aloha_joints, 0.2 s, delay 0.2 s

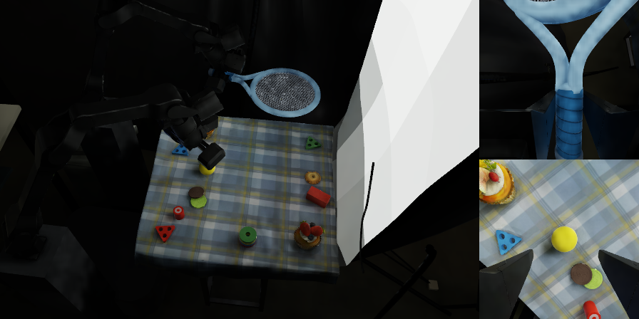R joints 34 127 115 -64 -4 -17, 399 33 98, 17 20 -96, 78 -62 1, 76. L joints 14 112 84 -40 -16 33, 427 403 67, 28 35 -90, -23 -88 -41, 24. Camera 586 -611 922, -8 61 -79, 99 12 0
[0.238, 1.963, 1.469, -0.696, -0.273, 0.585, 0.28, 0.593, 2.208, 2.015, -1.121, -0.071, -0.295, 0.89]

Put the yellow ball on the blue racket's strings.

[0.224, 1.968, 1.476, -0.648, -0.206, 0.761, 0.00, 0.594, 2.216, 1.981, -1.080, -0.070, -0.294, 0.89]
